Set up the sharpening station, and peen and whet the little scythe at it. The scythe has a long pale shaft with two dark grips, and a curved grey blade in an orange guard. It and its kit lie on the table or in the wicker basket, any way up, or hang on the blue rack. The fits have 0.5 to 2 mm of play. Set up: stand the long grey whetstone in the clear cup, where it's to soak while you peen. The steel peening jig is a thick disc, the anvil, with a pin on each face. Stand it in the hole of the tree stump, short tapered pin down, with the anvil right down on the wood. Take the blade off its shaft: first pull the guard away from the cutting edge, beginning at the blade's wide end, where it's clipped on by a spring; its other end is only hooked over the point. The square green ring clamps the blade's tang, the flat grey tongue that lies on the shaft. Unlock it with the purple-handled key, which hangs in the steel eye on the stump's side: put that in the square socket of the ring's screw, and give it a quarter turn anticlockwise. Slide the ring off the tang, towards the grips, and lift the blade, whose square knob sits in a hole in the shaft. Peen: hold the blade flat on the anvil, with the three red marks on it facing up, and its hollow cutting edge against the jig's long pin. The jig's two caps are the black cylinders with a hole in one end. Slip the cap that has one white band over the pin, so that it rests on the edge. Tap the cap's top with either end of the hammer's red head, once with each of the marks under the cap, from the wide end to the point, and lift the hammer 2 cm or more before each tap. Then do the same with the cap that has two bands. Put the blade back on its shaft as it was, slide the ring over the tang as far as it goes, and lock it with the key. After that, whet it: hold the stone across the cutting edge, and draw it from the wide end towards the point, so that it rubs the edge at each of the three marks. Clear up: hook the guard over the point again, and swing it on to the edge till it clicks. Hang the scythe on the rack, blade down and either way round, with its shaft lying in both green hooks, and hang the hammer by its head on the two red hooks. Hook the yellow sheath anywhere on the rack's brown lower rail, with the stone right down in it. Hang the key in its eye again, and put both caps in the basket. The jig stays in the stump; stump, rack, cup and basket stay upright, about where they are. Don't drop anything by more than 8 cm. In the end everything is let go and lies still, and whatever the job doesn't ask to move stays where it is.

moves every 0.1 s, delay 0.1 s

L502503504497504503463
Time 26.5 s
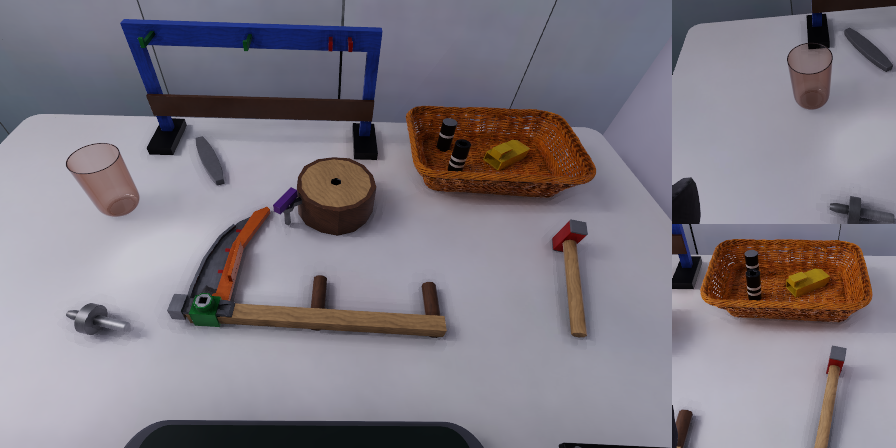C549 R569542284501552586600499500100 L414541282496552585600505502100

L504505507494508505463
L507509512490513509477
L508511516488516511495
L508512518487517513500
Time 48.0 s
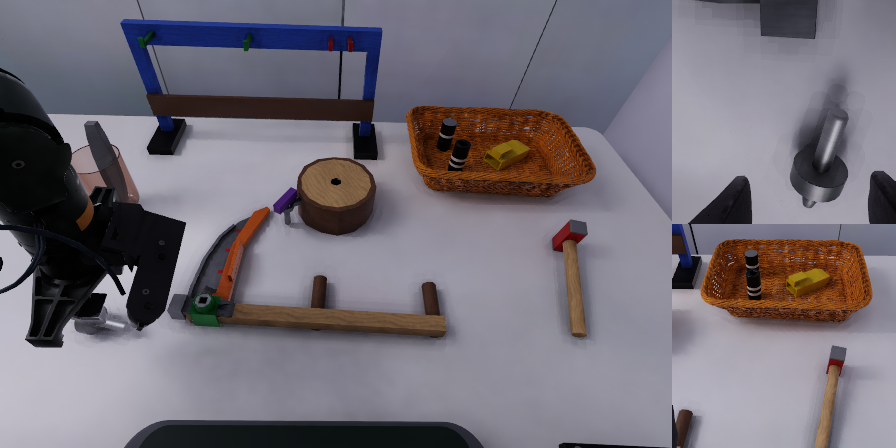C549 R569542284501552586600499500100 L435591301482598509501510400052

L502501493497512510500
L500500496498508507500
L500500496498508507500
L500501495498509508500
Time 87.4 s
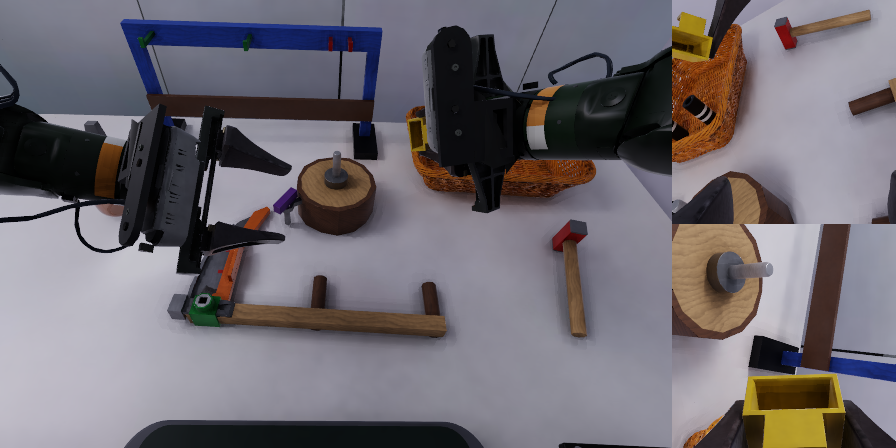C549 R525561339454555570485418555036 L487568315592537516498544410069

R464497469489489524490
R465499469487488523490
R467502469484488521490
R468505469482488520490
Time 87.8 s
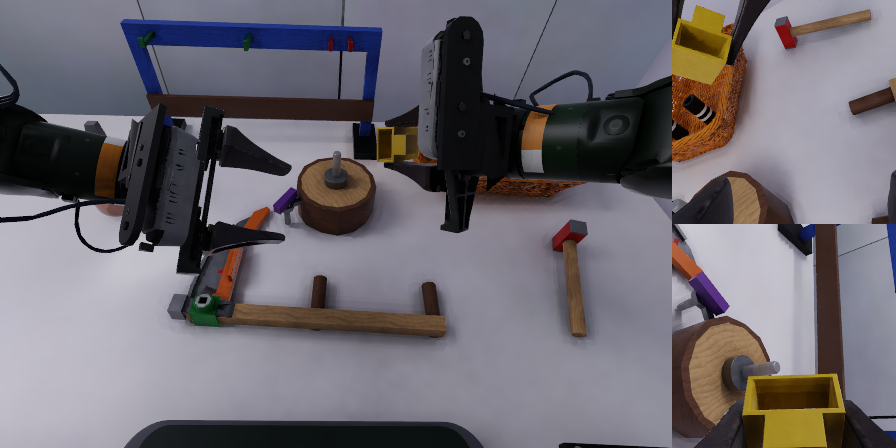C549 R514559331435548559499421562036 L487568315591537516498544410069

R470505470481489519490
R472505471480489518490
R480504478485492513490
R482503479486492511490
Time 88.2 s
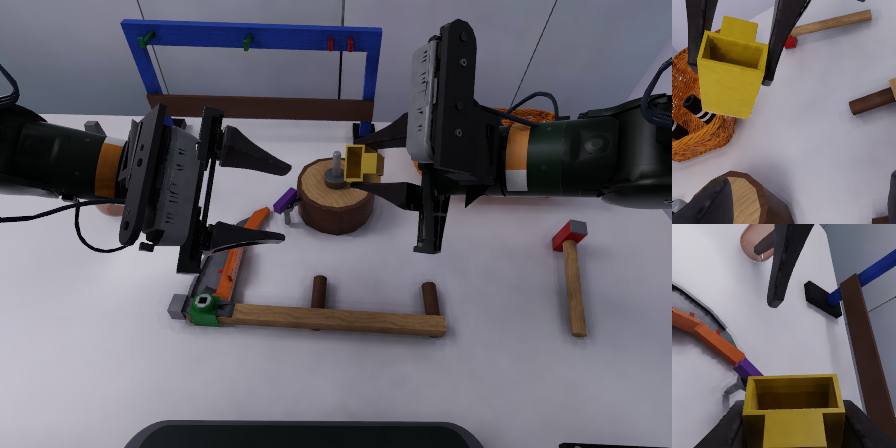C549 R505561323421543544505434575036 L487568315591537516498544410069

R483502480487492510490
R483501481487492510490
R487499485490493508490
R488498487492494507490
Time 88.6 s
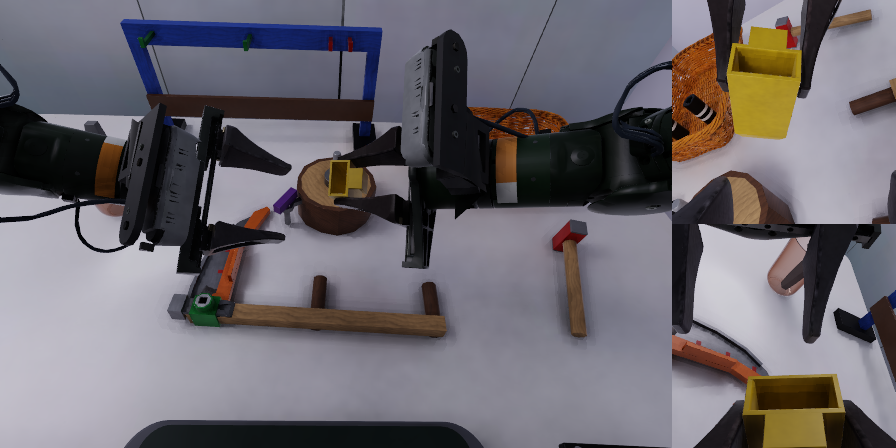C549 R501562319415541534506445583036 L487568316591537516498544410069

R489497488492494507490
R489498488492494507490
R488498488492494507490
R489498488492495507490
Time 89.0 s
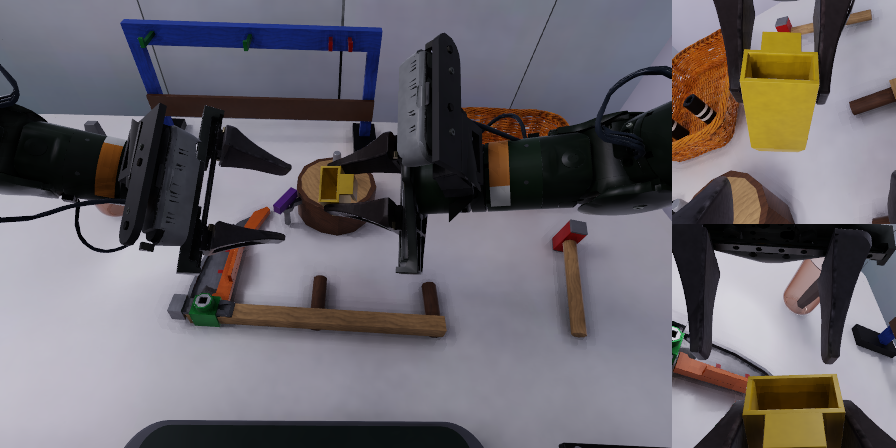C549 R498563317412539527505451587036 L487568316591537516498544410069

R489497488492495506490
R491497490494495505490
R493497492496496504490
R495497493497497503490
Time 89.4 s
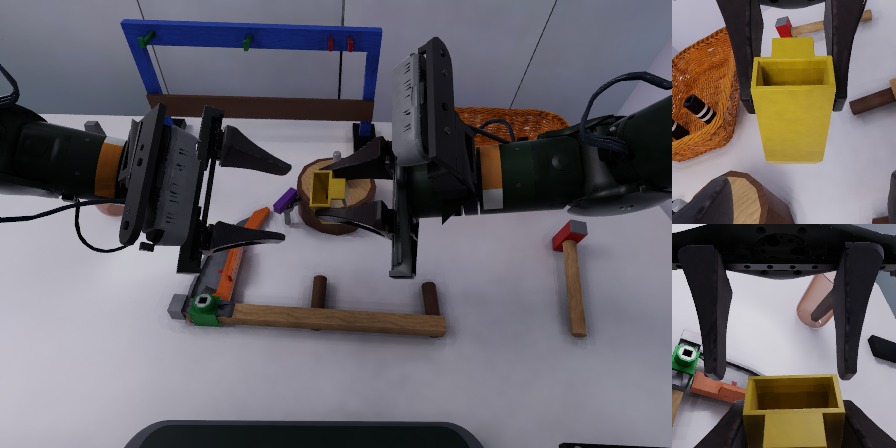C549 R496563315410537523505456590036 L487568316591537516498544410069

R496497494497498503490
R497497494498498503490
R497497494498498503490
R497497495498498502490
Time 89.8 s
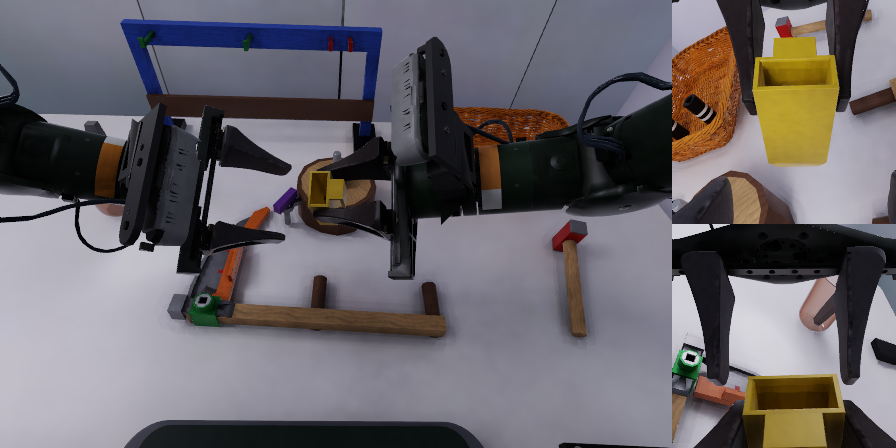C549 R496563314409536521504457590036 L487568316591537516498544410069

R498499496
R499500498
hold
hold
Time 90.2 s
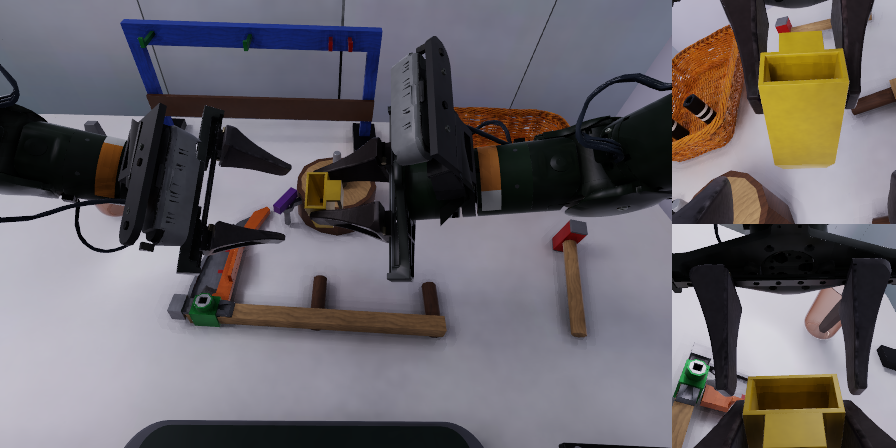C549 R495562313409535520504459591036 L487568316591537516498544410069

hold
L508504502501501499489
L515507504501501499489
L518508504502501498494
L518509502
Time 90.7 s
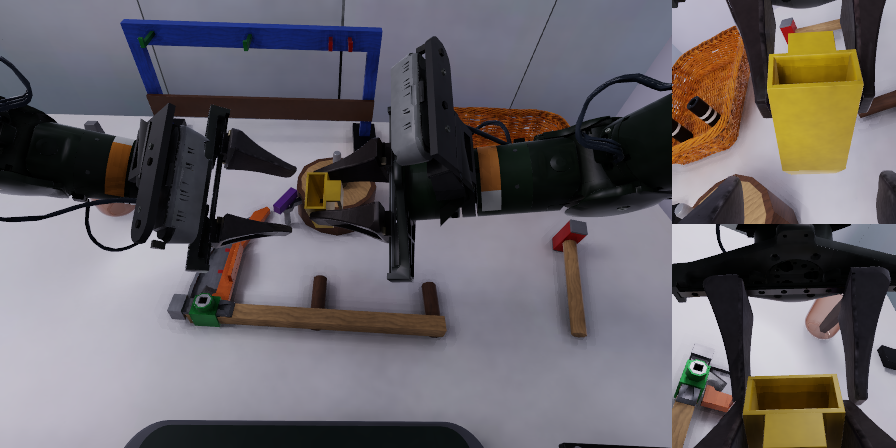C549 R495562313409535520504459591036 L489568317592536517499545411059

L515508501
L513507500
L509506500
L509506499
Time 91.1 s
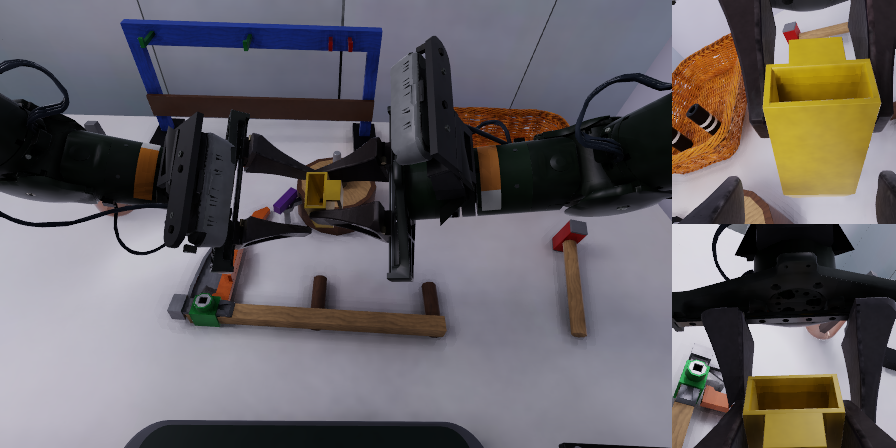C549 R495562313409535520504459591036 L493570318592534517500546411059

L509507499
L510507499
L510507499
L508506498
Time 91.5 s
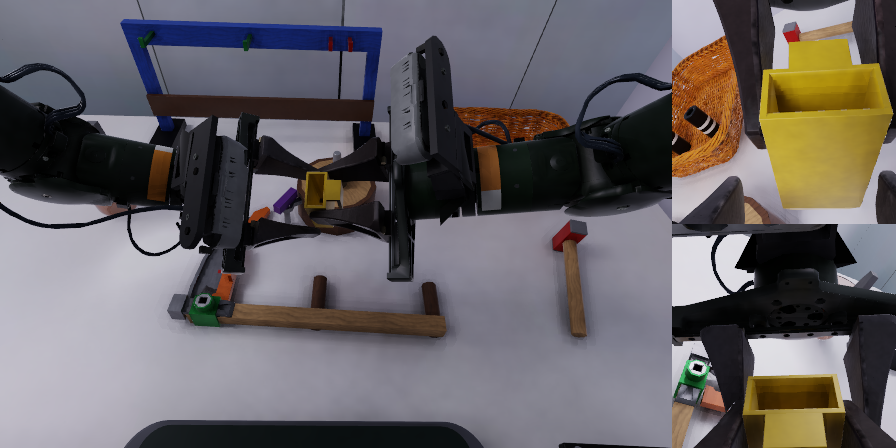C549 R495562313409535520504459591036 L496571318592534517500546411059

L505505498
L503504497
L502504497
L502504497
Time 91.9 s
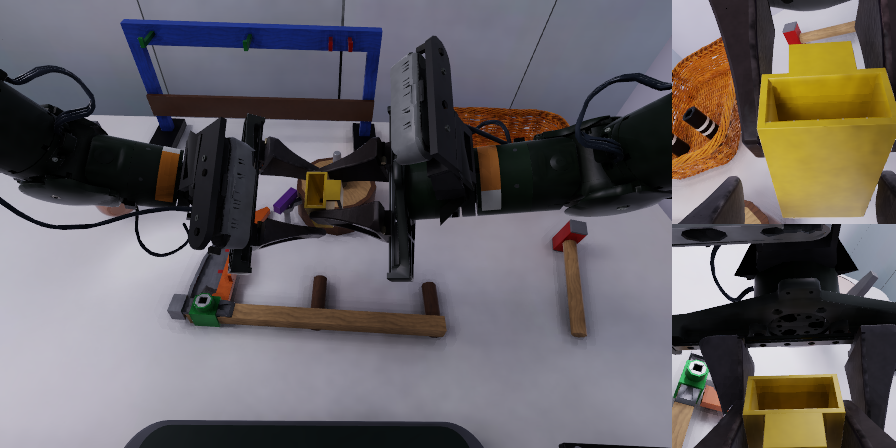C549 R495562313409535520504459591036 L497571319592534517500546411059

L502504497
L502503498
L501502498
hold
hold
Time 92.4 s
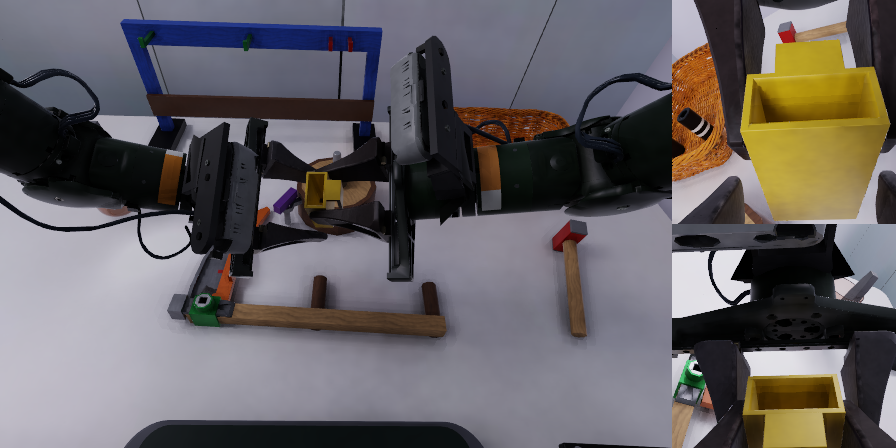C549 R495562313409535520504459591036 L497572318592535516498546411059

hold
L500500500500499500460
L500500500500499500460
L500500500500500500460
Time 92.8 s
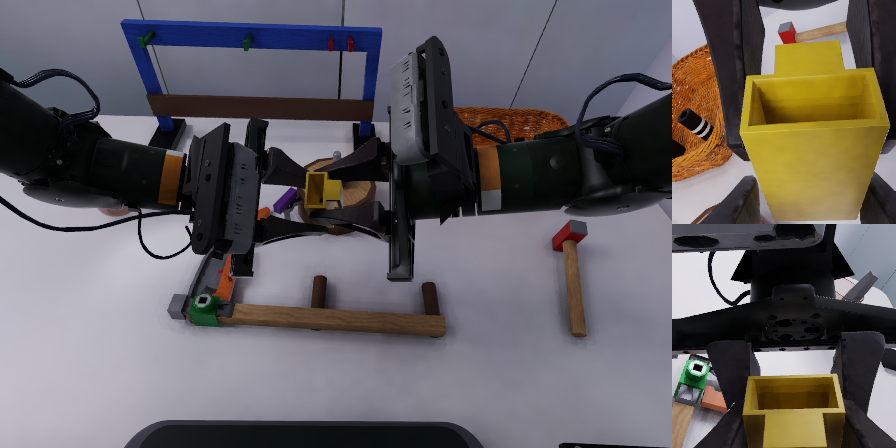C549 R495562313409535520504459591036 L497572318592535517498546411040

L499500500500500500465
L499500500500500500465
L499500500500500500465
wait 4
R500501499500500500523
R500501499500500500523
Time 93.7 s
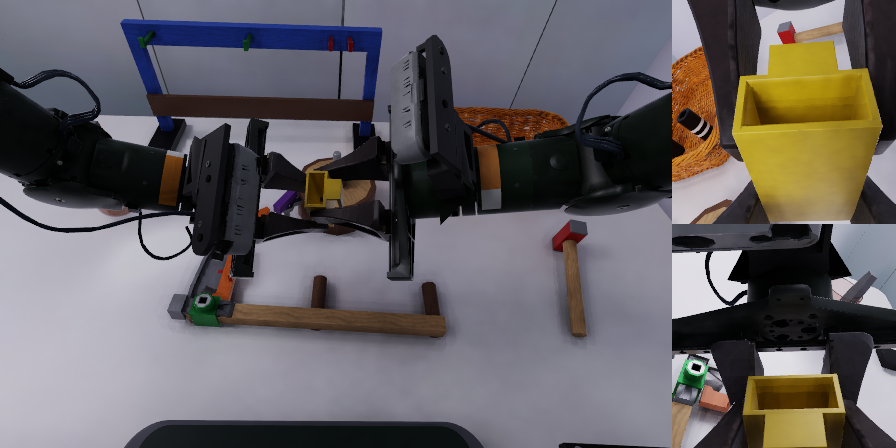C549 R495562313409535520504459591037 L497572318592535517498546411036

R500501499500500500519
R501500501
hold
hold
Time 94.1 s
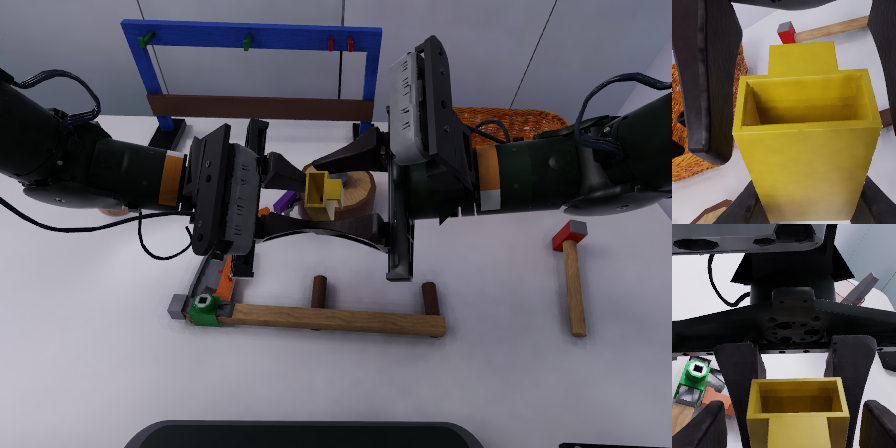C549 R495562313408535519503459591057 L497572318592535517498546411036

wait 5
R514496497
R528492494
R525492494
R525494501498505500509
R528499510496511501509
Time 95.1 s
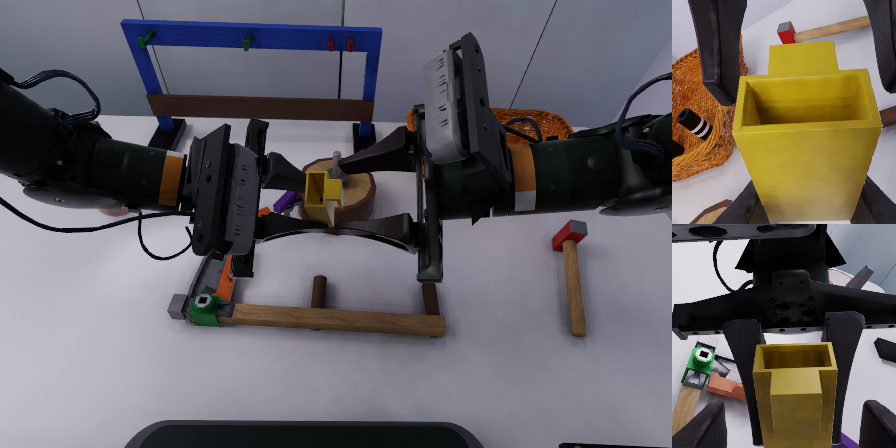C549 R501561312409536520504460591059 L497572318592535517498546411036

R530504520494517501505 L495502509498494499490
R528507525493521501500 L490504517497489498490
R526509528492523502500 L484506528495482496490
R527511531492525501500 L480508536494478495490
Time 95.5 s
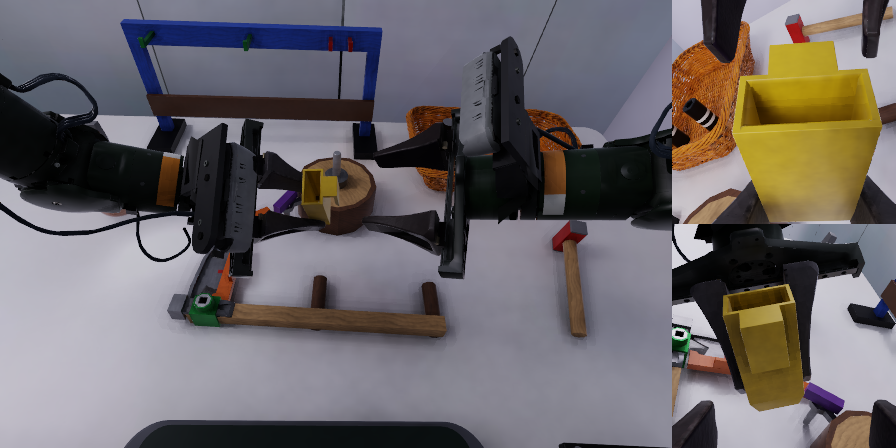C549 R510563317413536532520467592065 L496573320591535521504545411036

R528512532492525501500 L478508539493476495490
R528515532491525500500 L478507539493475494490
R529516532491525500500 L478507539493475494490
R529517531491524500500 L477507539493475494490
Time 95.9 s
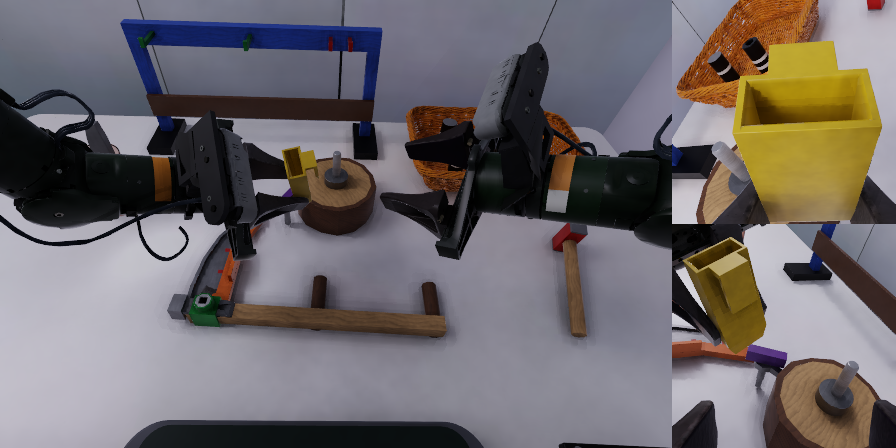C549 R518566327423538551545476586065 L489576331584534542529537412036

R530517530491524500500 L476507540494475494490
R530517530490524500500 L476507539494475494490
R530518530490525499500 L476508539494475495490
R529517529490524500500 L476506540494475494490
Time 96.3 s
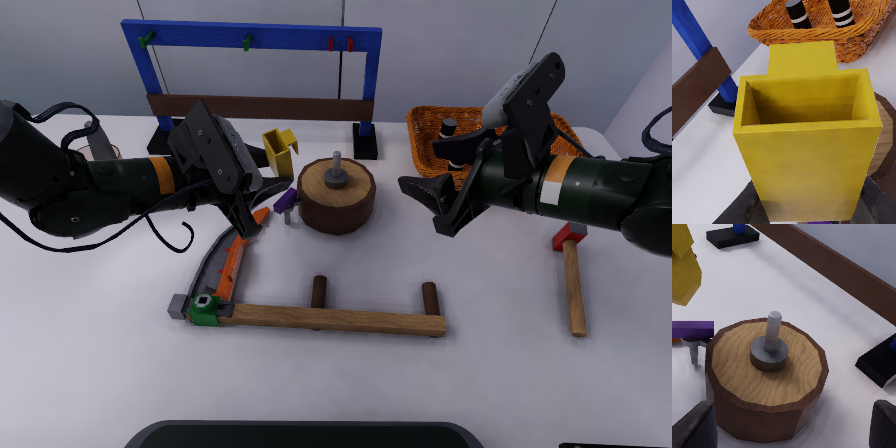C549 R527571336438543565567485573065 L481580343572534561554528421036

R528515531491524500500 L476506542494475495490
R527513531491523500500 L477506541494475495490
R527513531492523500500 L478507540493475494490
R527513530491523500500 L479507538493476494490
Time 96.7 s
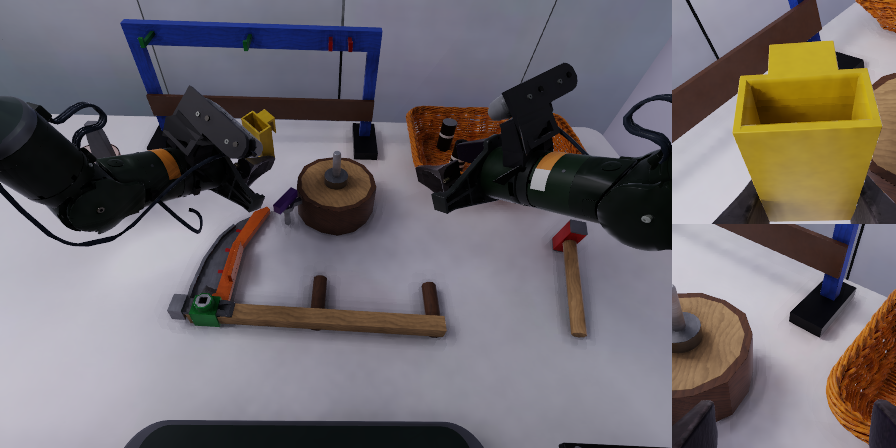C549 R536576345457550575584493554065 L473583355554536576575521437036

R527513530491523500500 L480507538493476494490
R526513529491523500500 L480507537493476494490
R526513529491523501500 L480507537493476494490
R525513528491523501500 L480507536494476494490
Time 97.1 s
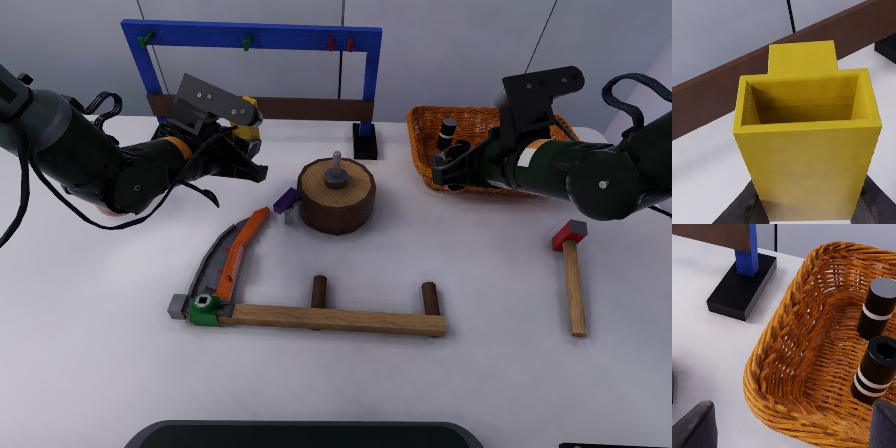C549 R545581354477558578595498530065 L466586367533540585590513459036

R524513526491521501500 L481507534494477495490
R520511522492518501500 L484506529495480496490
R516509518493515500500 L487505524495484496490
R509505511495509500500 L494502515497491497490
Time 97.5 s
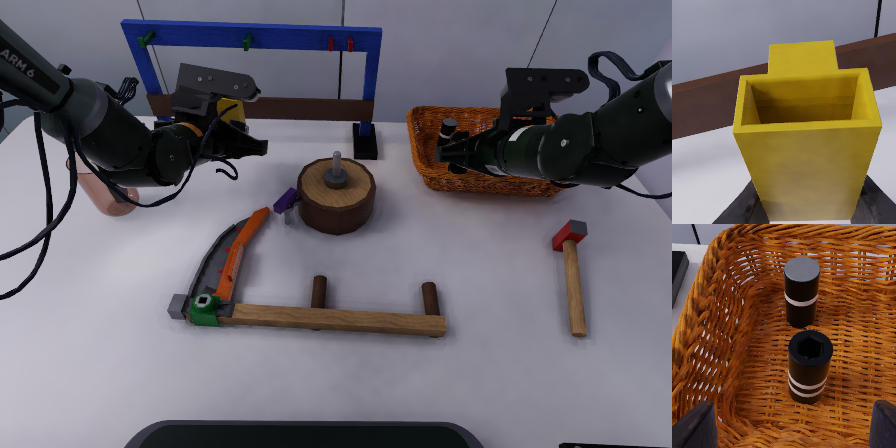C549 R554585362495564576600501506065 L459589377513545589598507483036

R503502506497504500500 L497501513498493497490
R499500502 L497501512498493498490
R497499502 L497500513498493498490
R497498502 L497500511498494498490
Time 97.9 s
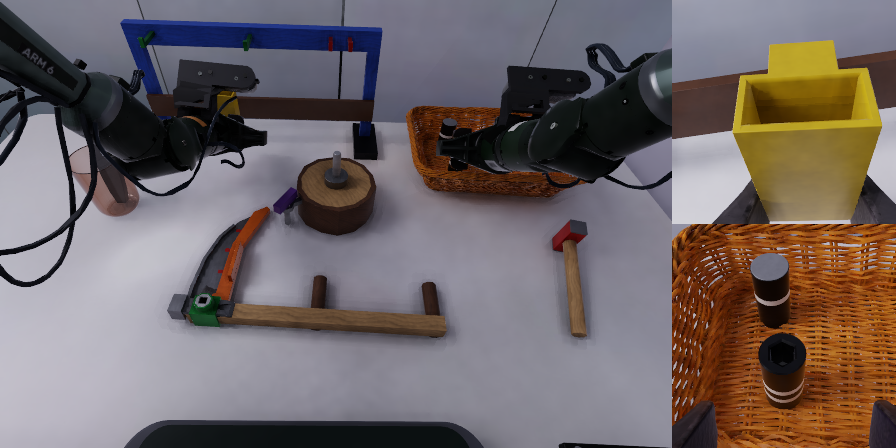C549 R556587364500567575600501499065 L456590381505547588600504492036

R497498502 L498499510499495498490
R497499501 L499500510499495498490
R498499501 L498499510499495499490
L498499509499495499490
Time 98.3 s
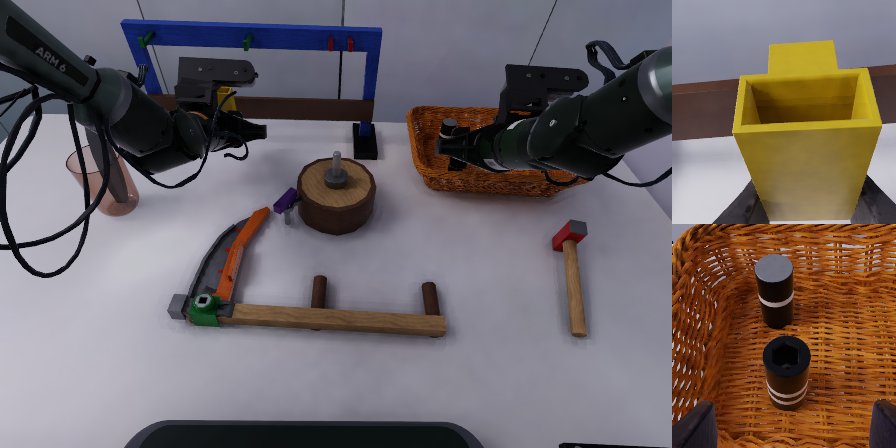C549 R555587364499567574600501500065 L454591384500549587600503498036

L500498507499497499490
L502498505
L504497503
L504497503
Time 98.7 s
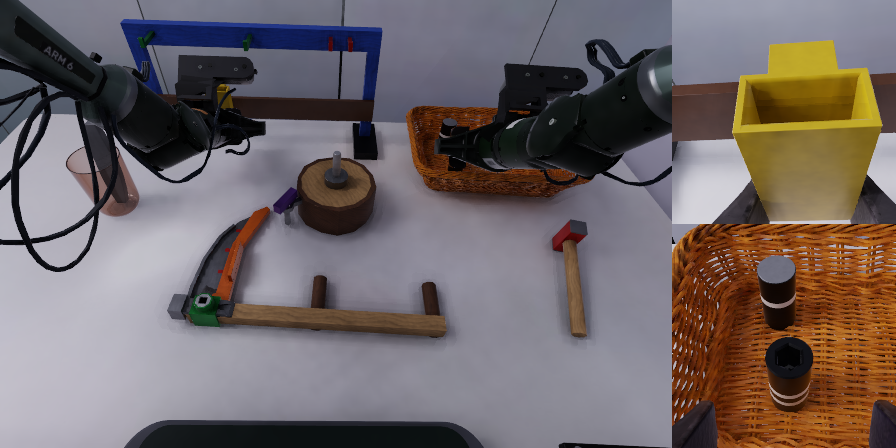C549 R555586364499567574600501500065 L453592385496550587600503502036

L504497503
L504497503
L504497502
L503499501
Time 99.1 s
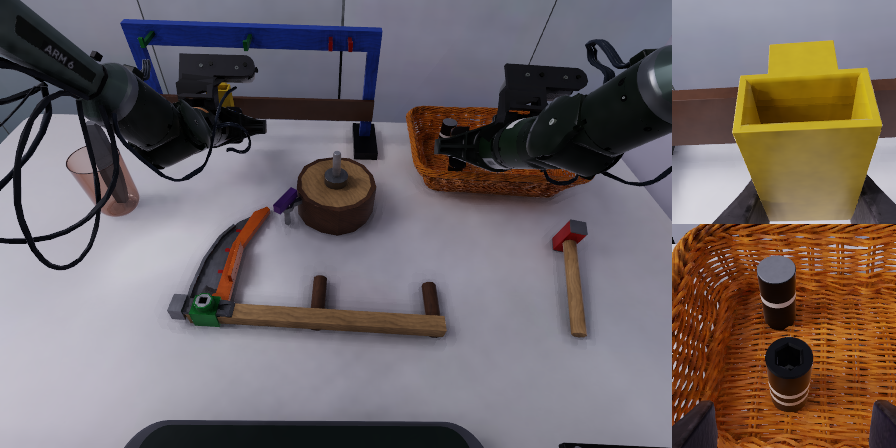C549 R555586364499567574600501500065 L454591386497550587600502502036

L502499500
L502500500
hold
hold
hold
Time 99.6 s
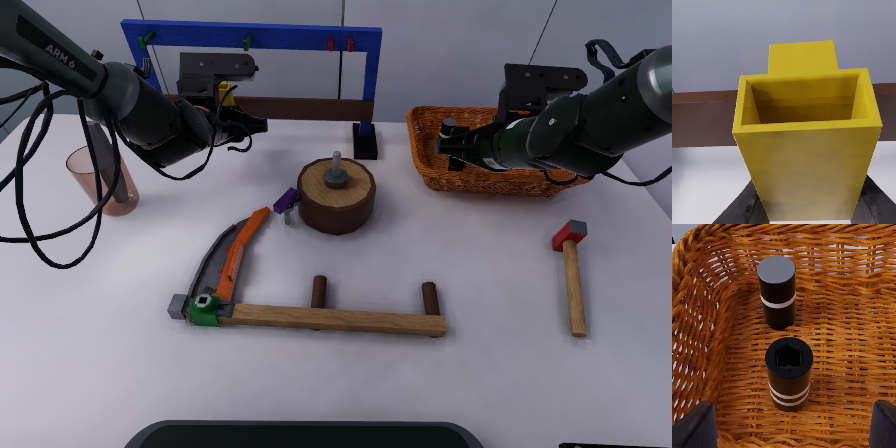C549 R555586364499567574600501500065 L454591386497550587600502502036

hold
hold
R499507508501500500482
R499512515501499500482
R499513518501500500491
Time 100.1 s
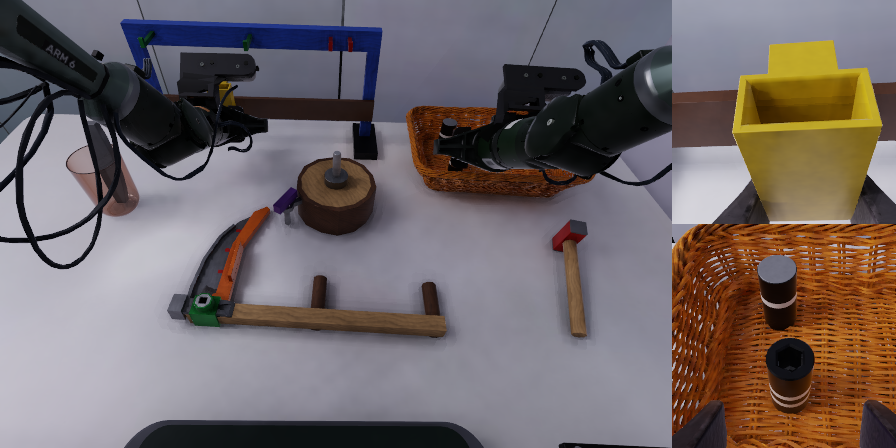C549 R555588365499567574600501501053 L454591386497550587600502502036

R499511518 L500500505
R502508516 L501500509
R503506514 L501500510501500500490
R503504511 L499500508
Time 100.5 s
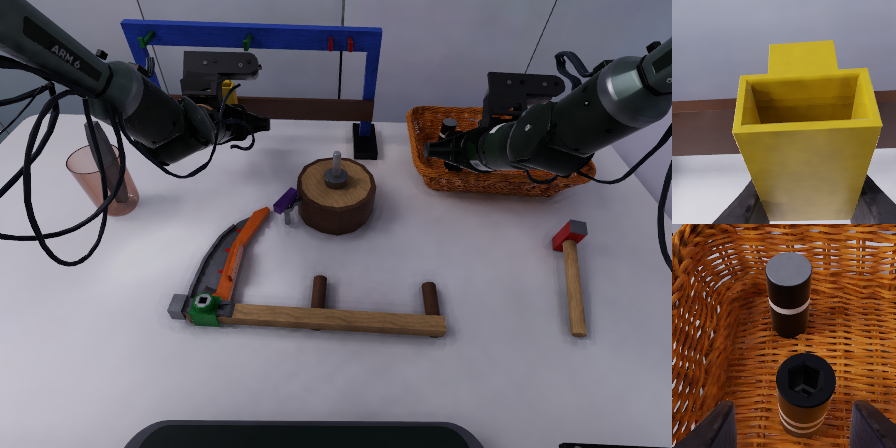C549 R553592370498568573600501502048 L455591387498549587600502501036

R503503510 L497501508
R503503509 L497501509
R503503509 L497500510
R503504510 L496500510500500500490
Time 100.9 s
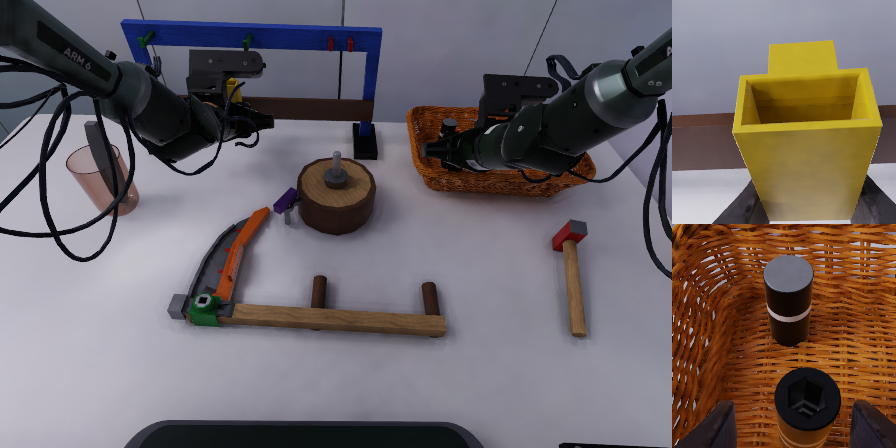C549 R553594372498568573600501502048 L457591390499549587600502501036

R503503509 L495500509
R503501506 L494500506
R503499504 L494500503
R503498503 L495500502
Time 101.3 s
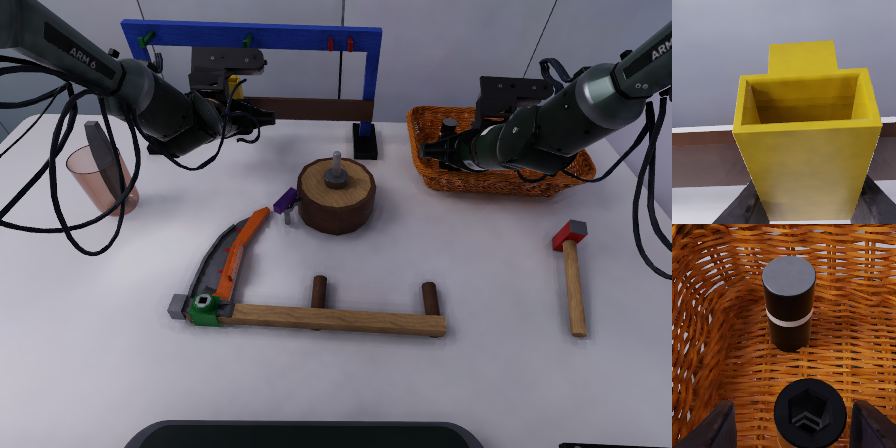C549 R553596374498568573600501502048 L457591392499549587600501501036

R503498503 L495500501
R503498503 L497500501
R503498503 L498500501
R502499502
